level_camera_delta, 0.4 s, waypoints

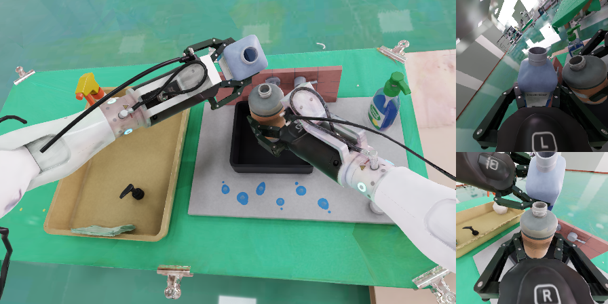R -27 538 367, -57 35 74, 79 0 61, 66. L -50 469 444, 75 28 60, 32 64 -70, 61. Camera 700, -17 88 45, 98 19 0

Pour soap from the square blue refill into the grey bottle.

R500500500500500500459 L501498501500500499459
